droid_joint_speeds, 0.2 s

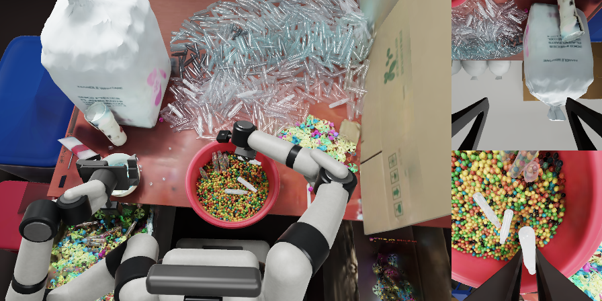R joints -59 29 -71 -97 6 75 -64, 411 -90 141, -17 -1 -99, 94 -31 -16, 15. L joints 46 71 124 -142 11 -67 -76, 279 257 447, 80 4 -60, -4 100 2, 89. Camera 5 -41 1182, 38 3 -92, 4 -100 -1

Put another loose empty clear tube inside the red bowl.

[0.37, -0.05, 0.08, 0.01, 0.04, 0.26, 0.28, 0.91, 0.00, 0.00, 0.00, 0.00, 0.00, 0.00, 0.00, 0.01]
